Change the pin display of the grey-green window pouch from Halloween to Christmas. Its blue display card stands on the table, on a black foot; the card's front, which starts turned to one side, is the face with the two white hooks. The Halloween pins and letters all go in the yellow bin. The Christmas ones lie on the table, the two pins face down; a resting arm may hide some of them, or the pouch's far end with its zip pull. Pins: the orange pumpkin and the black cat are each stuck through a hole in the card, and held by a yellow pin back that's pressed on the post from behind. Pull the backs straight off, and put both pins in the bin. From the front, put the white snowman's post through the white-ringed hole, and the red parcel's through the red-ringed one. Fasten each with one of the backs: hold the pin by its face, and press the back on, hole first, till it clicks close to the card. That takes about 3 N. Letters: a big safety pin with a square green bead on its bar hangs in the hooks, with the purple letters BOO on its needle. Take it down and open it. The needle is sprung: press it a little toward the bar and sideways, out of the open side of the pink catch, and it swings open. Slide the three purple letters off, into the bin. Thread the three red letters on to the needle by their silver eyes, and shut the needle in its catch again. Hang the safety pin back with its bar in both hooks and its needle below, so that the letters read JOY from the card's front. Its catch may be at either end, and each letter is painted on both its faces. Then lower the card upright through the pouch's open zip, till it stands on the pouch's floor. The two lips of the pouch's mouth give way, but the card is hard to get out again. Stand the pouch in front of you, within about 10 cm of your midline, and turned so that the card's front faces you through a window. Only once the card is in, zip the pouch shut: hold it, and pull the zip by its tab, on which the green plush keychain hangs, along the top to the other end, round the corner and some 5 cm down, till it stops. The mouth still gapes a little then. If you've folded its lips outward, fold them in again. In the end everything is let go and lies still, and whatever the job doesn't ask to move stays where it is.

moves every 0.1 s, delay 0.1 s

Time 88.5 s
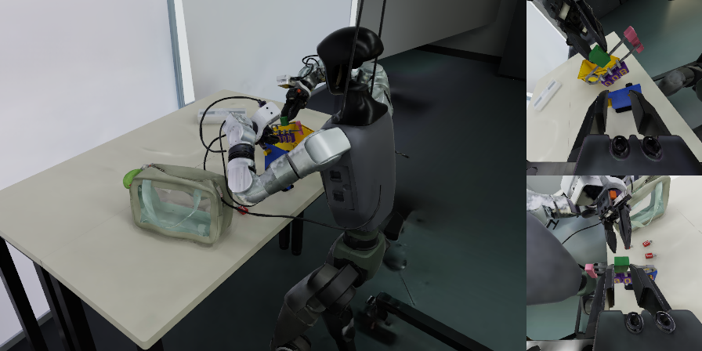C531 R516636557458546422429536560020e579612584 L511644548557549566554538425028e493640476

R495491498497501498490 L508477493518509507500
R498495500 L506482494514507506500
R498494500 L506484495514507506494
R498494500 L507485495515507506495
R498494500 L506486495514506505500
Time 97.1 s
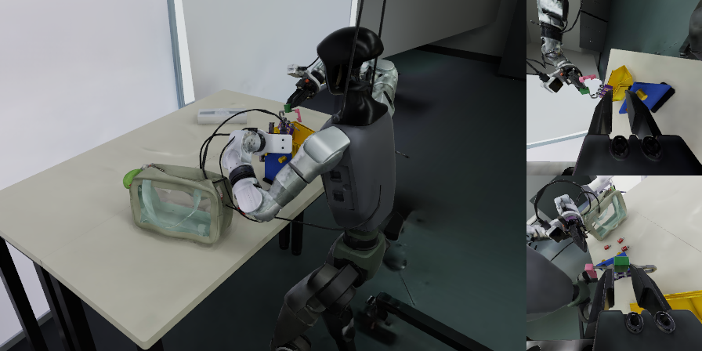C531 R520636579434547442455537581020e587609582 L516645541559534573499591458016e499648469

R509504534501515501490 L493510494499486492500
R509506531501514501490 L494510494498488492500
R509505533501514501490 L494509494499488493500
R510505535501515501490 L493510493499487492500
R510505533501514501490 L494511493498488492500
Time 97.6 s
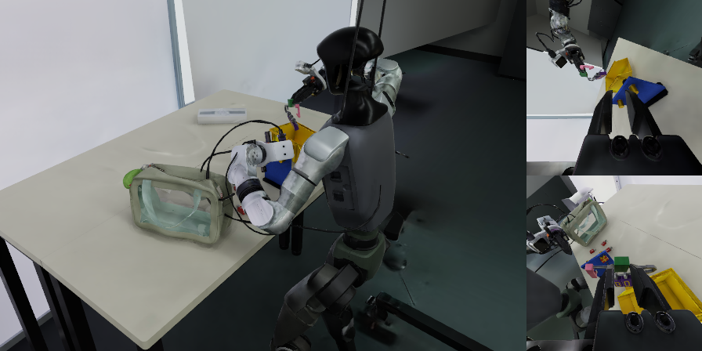C531 R523637592422547458472535590020e590609581 L514649538548528583519589459016e506651461

R511505534502515501490 L494510493498488492500
R512506536502516501490 L494511492499487491500
R511505532502514500490 L495510493499488492500
R510513531501513500490 L494511493499487492505
R509522530501513500490 L493512492498485490505
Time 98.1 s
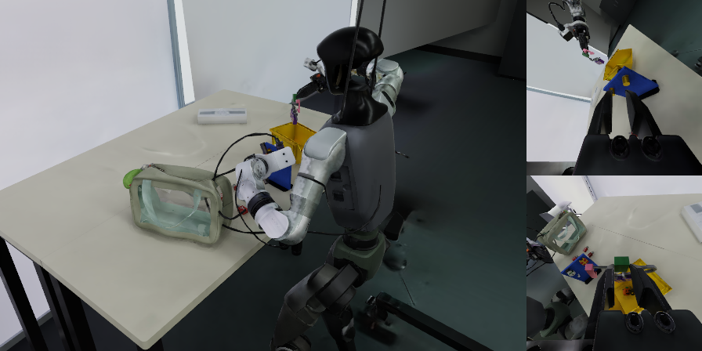C531 R526639607414546477492532595020e590610581 L510653534535524591538584463017e515653454

R507531521500509500490 L492515489498482487500
R504532511501505500490 L492515489498482487500
R501523501507501500490 L492515489498482487500e526498486
R501513497514501500490 L492515489498482487500
R500506494518500500490 L493516489498482487500
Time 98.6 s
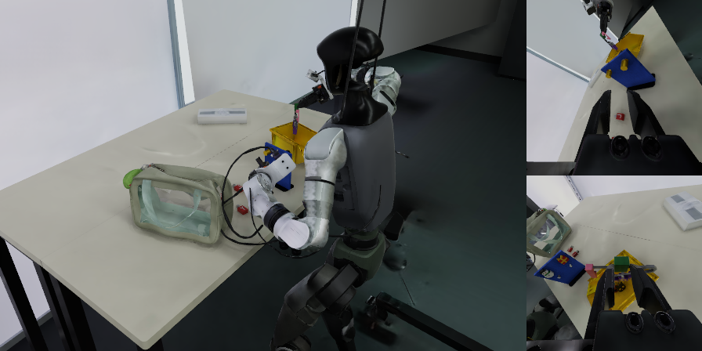C531 R528650613413548488502527596020e590614581 L506659530513522597563574475020e526654448

R499504493518500501490 L493516489498482487500
R497504493518499501490 L494516489497482487500
R499505493518500500490 L494517489497482487500
R500506493519499500490 L494517489497482487505
R501507492519499499490 L494517488498483486505
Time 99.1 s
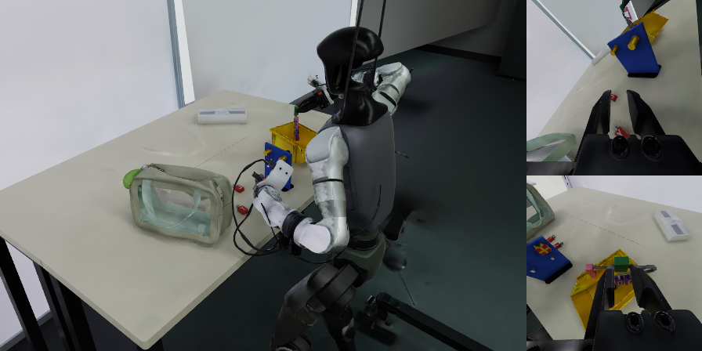C531 R528652611412548501502501600020e595611579 L501666525490524597580559494021e536653446

R500505494513499499490 L495517488498483486500
R501503497507499499490 L495517488498482485500
R502503499 L496516488498482485500
R504503500 L497516488498482485500
R504504500 L497517488498483485500
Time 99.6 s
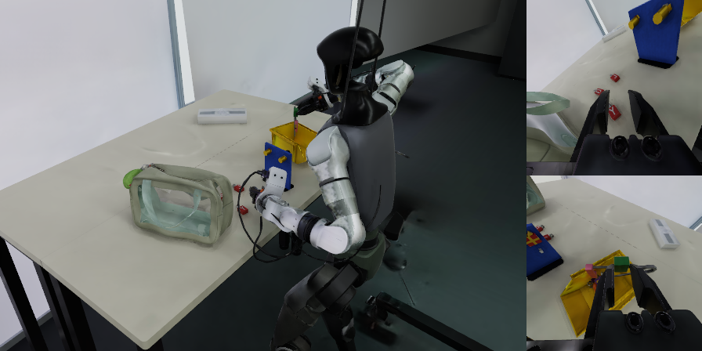C531 R527653609412547507501487599020e597609578 L496672519468530590589543517025e545653447

R504504500 L497517489498483485500
R503504500 L501512493498489489500
R502502500 L502512494498490490500
L503511494499490490500
L502512493499490490500
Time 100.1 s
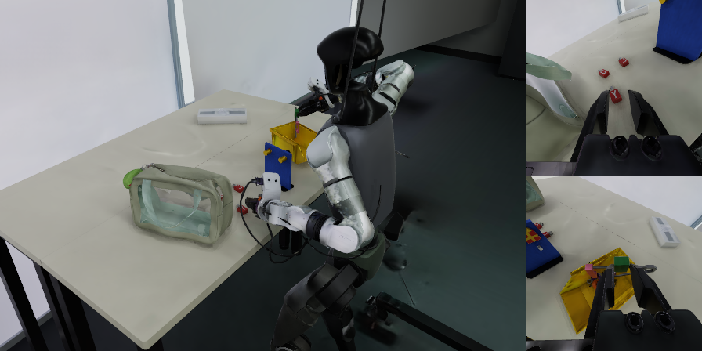C531 R528654609413548507501486599020e597609578 L493677515454537581588529537025e550654449

L504508496499494493500
L505507497499495494505
L504507497499494493505
L504508496499493492500
L504509495499493492500
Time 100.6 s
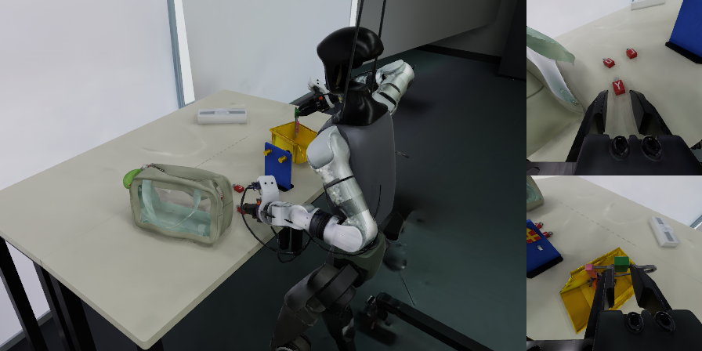C531 R528654609413548507501486599020e597609577 L491681512449542574586522547029e552654451

L504507497500494493500
L505505498500497495500
L505503500
L506501501
L506501501
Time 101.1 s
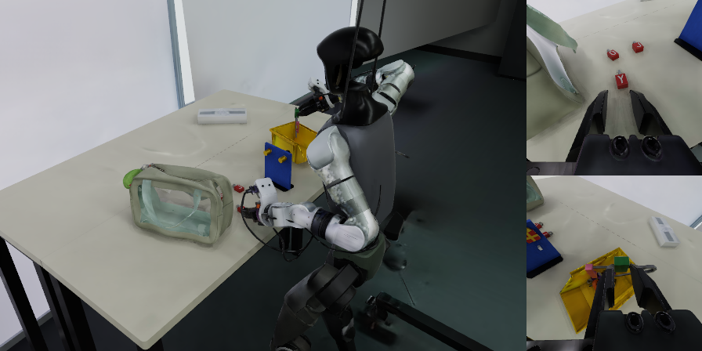C531 R528654609413548508501486599020e597609577 L491683511446546571583516553029e553655453

L507501501
L506501501
L506501501
L504501501
L502500501
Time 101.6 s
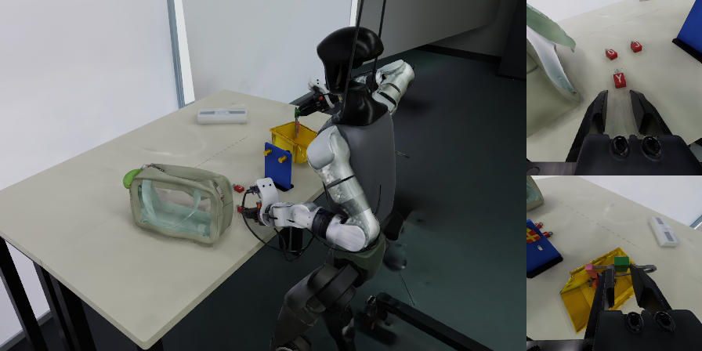C531 R528654609413548508501486599020e597609577 L492683511447546571584515552029e554655453

hold
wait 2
R500486502491500500490 L497504504500498500506
R500471505483500500490 L495508509500496501506
R497463499479498500490 L489514515500496500500
R495465489480494500490 L486518519
